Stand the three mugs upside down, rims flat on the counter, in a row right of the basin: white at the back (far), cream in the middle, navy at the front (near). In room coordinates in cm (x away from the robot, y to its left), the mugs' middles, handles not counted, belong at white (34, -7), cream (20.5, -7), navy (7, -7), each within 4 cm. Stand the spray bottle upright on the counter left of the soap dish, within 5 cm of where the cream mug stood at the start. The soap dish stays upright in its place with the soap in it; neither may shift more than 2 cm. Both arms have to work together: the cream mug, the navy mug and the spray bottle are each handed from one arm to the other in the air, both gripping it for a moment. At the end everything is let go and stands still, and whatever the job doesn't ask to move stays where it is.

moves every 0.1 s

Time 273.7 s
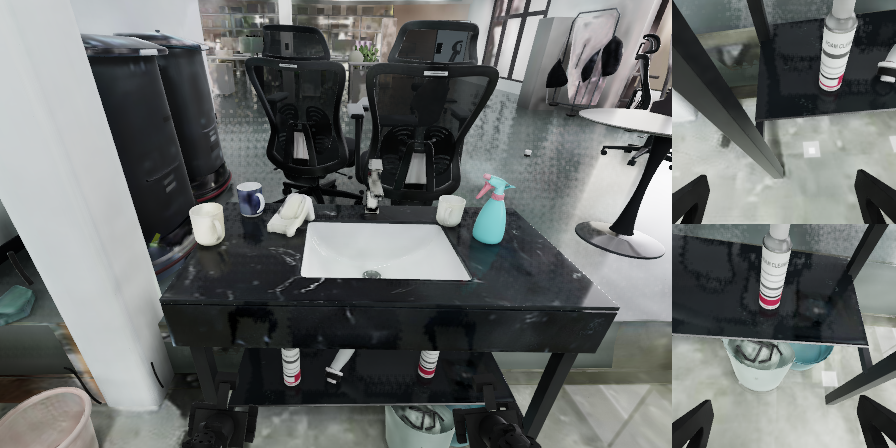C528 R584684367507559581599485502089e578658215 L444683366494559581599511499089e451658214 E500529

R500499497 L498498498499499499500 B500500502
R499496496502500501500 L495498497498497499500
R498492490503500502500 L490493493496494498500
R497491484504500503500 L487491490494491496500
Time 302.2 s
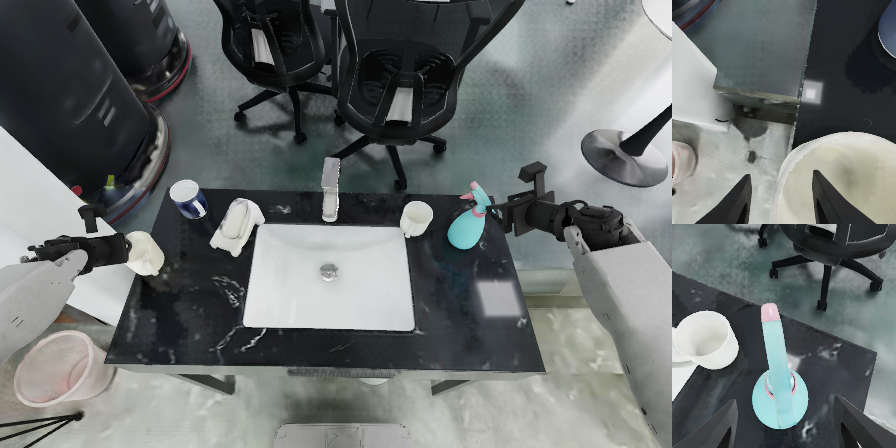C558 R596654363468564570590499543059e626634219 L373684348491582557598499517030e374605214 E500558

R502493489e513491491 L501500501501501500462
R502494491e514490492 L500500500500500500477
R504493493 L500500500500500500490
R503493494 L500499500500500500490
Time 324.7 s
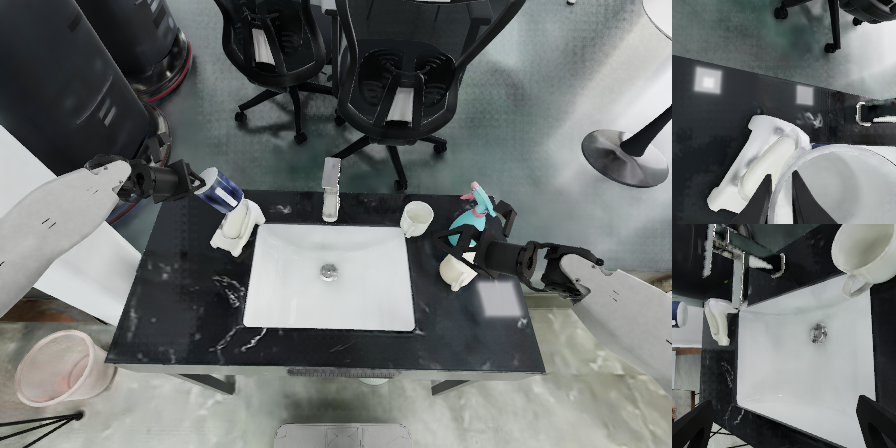C558 R558651335435556551565576500089e652612216 L426656375538574555587452505013e374596243 E500558

R469495502497503519500 L538497488500499485490
R468494502497504520500 L540494489500500485490
R468493502497504520500 L541494489500500485490
R467494502497504520500 L540495489500499485490
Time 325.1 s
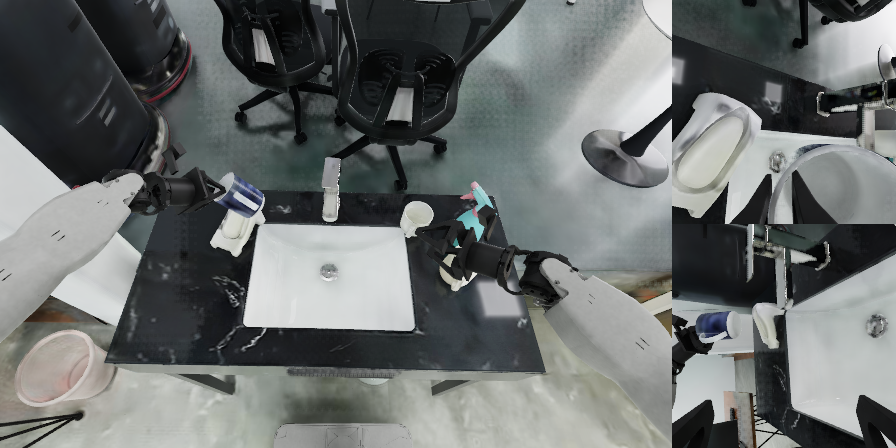C558 R546648336424539552542590494089e643622214 L439656370550567555577437507013e375599240 E500558

R468494503497503520500e464530491 L540496488500499484490
R467494502496503520500e460531490 L540496487500500484490
R467495500496503520500 L541496487500500484490
R468493501497503520500 L541494488500499485490
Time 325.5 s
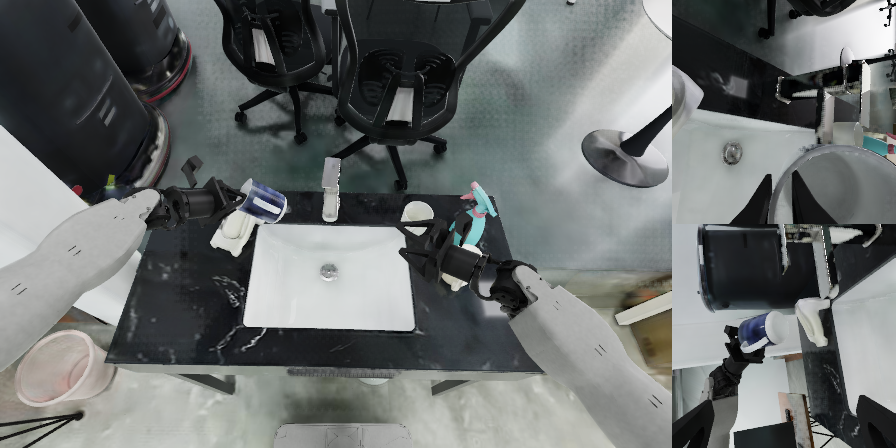C558 R534646336419520554516598488089e629632211 L453656365561557555564423509013e377604238 E500558

R474495502497503516500 L541493489500499484490
R478496502498503514500e463520491 L541493488500500484490e515523490
R486497500499501508500e470515491 L540494488500499484490e518526488
R490500498499500504500 L542495486500499484490
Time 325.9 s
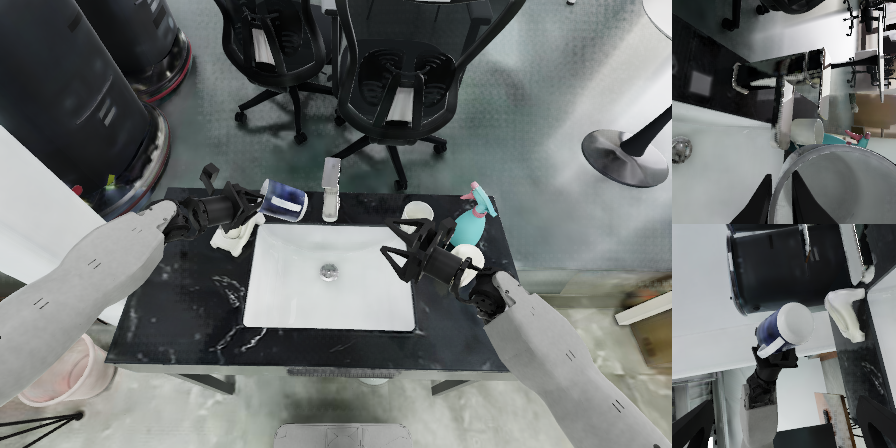C558 R526644336417509556500599485089e619639208 L466654362570544556548413509013e382612235 E500558

R497500500 L544500482499500484490
R502499502 L541497484499500484490
R501500502e490504496 L540495486500499484490e526529485
Re487505495 L540491488500499484490e531532484
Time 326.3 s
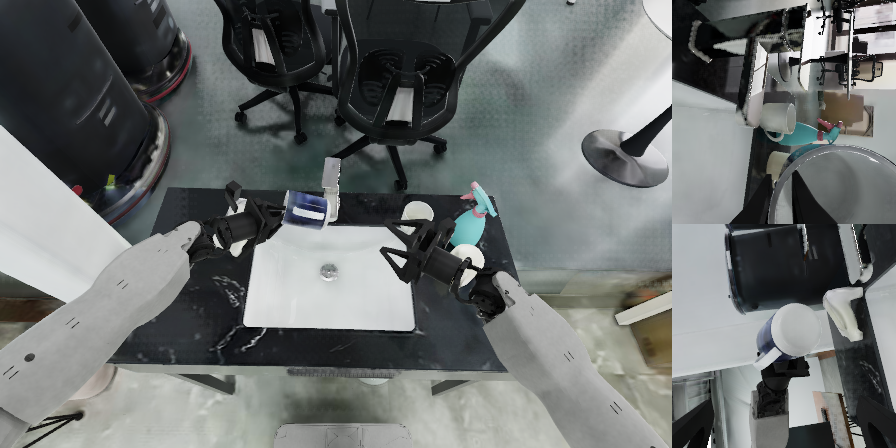C558 R527644337418509556501599485089e617639207 L479655357576532556532406511013e389620231 E500558

L543491487500499482490
R496500498 L543498482499500484490
L528496489500500489490
R501498500e488504495 L520493493500499491490e523518488
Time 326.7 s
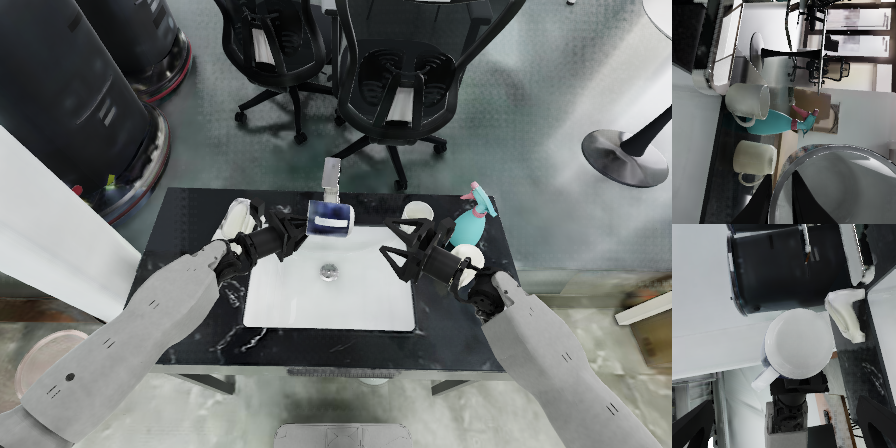C558 R527645337418509556501599485089e615640206 L492656352580521556517402513013e398629226 E500558

Re486505494 L518488497501499491490e525519488
L519491496501499490490
L523498489499501492490
L515496494500500494490
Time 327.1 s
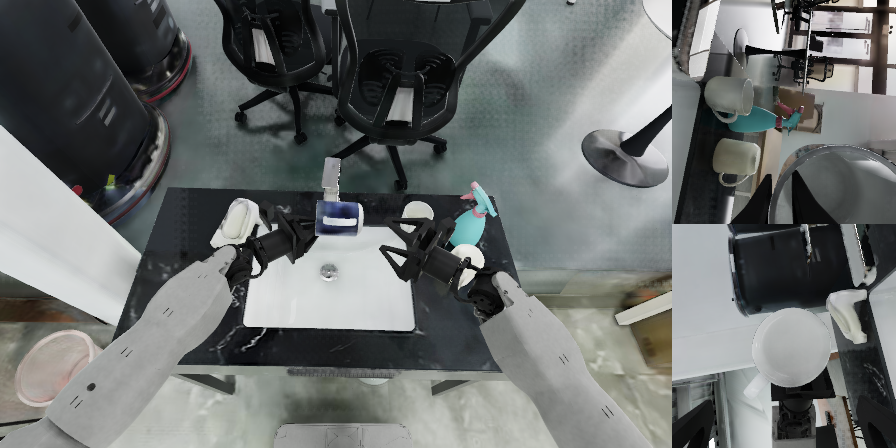C558 R527644337418508557500599485089e612642205 L498656350581514556509401513013e405634223 E500558

L510493497501499495490e517510491
Re489503496 L509491499501499495490e519511491
Re488503495 L512491497500499493490
L515495493500501494490
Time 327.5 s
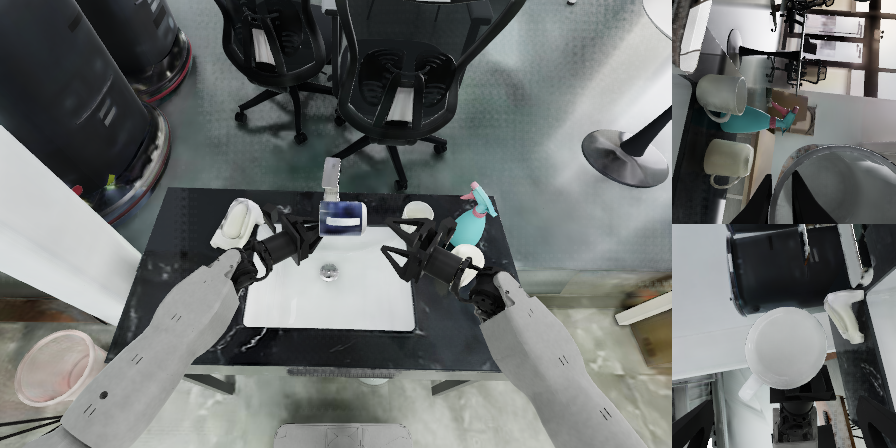C558 R527644337418509557500599485089e610643204 L500655350581511557504401513013e410637221 E500558

L511494495500500495490
L506492499501500496490e511505495
L504492500501500497490e510504496
L504492500501500497490
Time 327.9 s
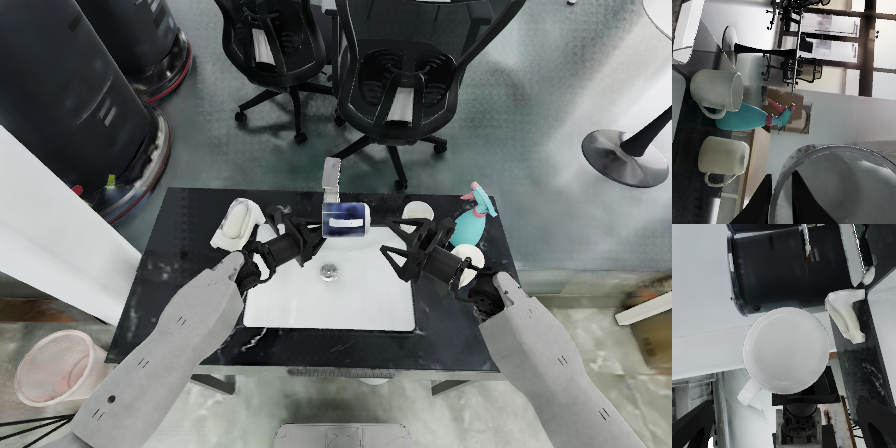C558 R527644337418509556500599485089e610643204 L502655349581509557502401513013e413639219 E500558

L504494498
L502494499
L502494499
L502494499
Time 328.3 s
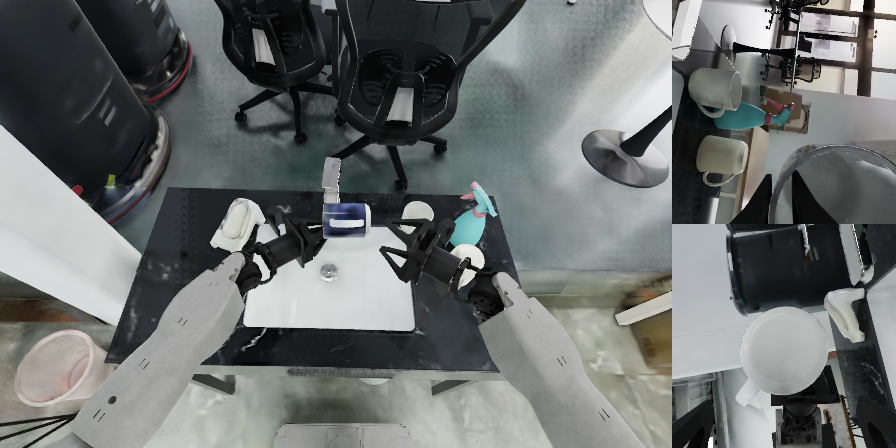C558 R527645336418509556500599485089e609643204 L502655349582509557502401513013e413639219 E500558

L502495500
L501496500
L501497500
L500497500
L500498500
